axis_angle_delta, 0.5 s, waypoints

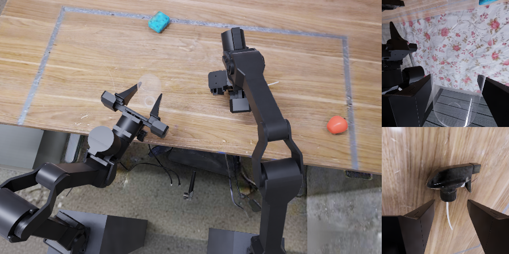R 497 -160 66, 34 -18 -92, 93 17 31, 43. L 388 92 161, 92 -38 7, 36 92 13, 55. Camera 71 -43 812, 34 2 -94, 12 -99 2

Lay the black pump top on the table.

right position: 0.5 -0.4 -1.8; rotation: -0.58 -0.22 -0.78 0.5; gripper: 4.4
left position: 0.1 -0.1 0.1; rotation: 0.94 -0.35 0.06 54.6; gripper: 1.5
